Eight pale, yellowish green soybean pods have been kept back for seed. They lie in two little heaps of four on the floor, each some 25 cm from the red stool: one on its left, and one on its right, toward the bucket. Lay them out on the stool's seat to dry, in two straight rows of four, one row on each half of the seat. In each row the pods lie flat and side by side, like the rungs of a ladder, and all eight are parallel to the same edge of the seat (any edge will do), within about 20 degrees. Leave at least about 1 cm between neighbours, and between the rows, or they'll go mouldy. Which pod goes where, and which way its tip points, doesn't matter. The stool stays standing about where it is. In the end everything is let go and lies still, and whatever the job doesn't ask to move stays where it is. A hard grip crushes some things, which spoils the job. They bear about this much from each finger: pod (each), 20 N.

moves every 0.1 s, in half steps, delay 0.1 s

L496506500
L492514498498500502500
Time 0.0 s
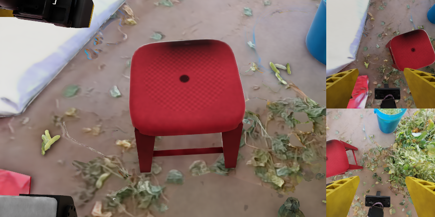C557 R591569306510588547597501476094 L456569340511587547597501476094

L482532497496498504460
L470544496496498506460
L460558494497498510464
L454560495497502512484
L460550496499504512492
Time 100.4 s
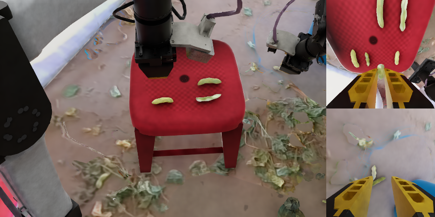C557 R583662396482586548539462584037 L494604339498600502504502400012

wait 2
R500496502
R500498502 L500506498
L502510500
R500500502 L502516500
L502518500
R500502502 L502520498
R500504502 L502522498
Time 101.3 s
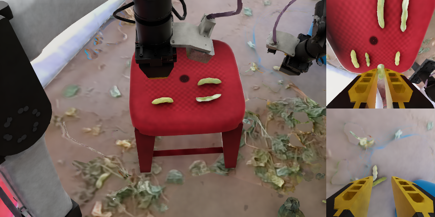C557 R583662396482586547539462584037 L494605339498600502504502400012

R500504502 L502518498
R500504502 L502516498
R498504502 L502512498
R500504502 L500512498
R500504502 L500512496
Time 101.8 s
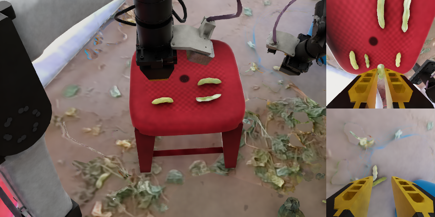C557 R583662396482586547539462584037 L494606339498600502504502400012

R500504502 L500512496
R500504502 L500508498
R500504502
R500504502
hold
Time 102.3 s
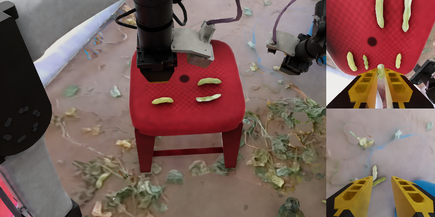C557 R583662396482586547539462584037 L494607339498600501504501400012

R500504500
hold
hold
hold
hold
R496504498498500502491 L502504498
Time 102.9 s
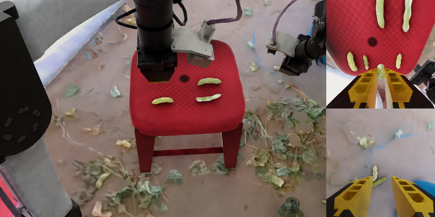C557 R583663396482586547539462584037 L494607339498600502504502400012

R494508494498500504491 L502510498496500500500
R492512492496500506493 L504514498494500500500
R491514491496498506500 L504516500494500502500
R489518489494498506500 L504522500492500502500
R489520489494498506500 L504526500490498505500
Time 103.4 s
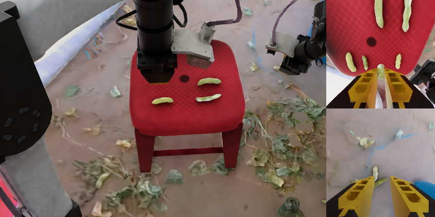C557 R583663396481586547539462584031 L494608339498600501504501400012

R489522489494500506500 L504528500490500505500
R491522491494500506500 L504526500490500505500
R492516492496500504500 L504520498492500502500
R494516492 L502518498492500502500
R494512496 L502520498492500502500
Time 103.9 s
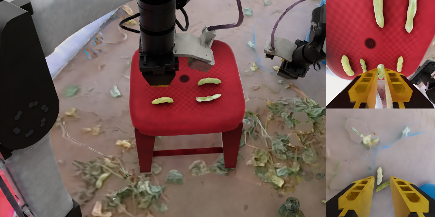C557 R582667395480587545539465585031 L494610339496600498504498400012

R496508496 L502518498492500502500
R496508494 L502518498492500502500
R496508492 L502516498492500502500
R496508492 L502514498494500502500
R496508492 L502514498494500502500
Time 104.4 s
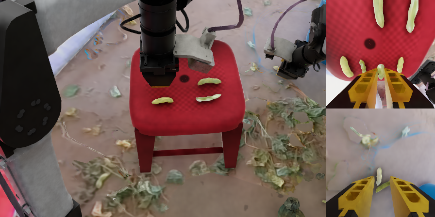C557 R582667395480587546539464585031 L494611339495600497504498400012

R496508492 L502512498494500500500
R496508492 L502510498
R498506494 L502506498
R498504494
R500502496
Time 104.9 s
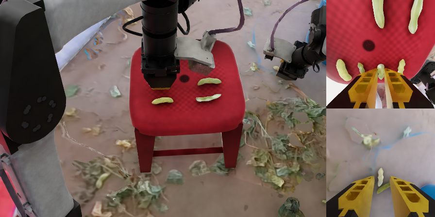C557 R582668395479587545539465585031 L494613339495600495504495400012

R500504496
hold
hold
hold
hold
R500506500500500500484 L500500500500500500516
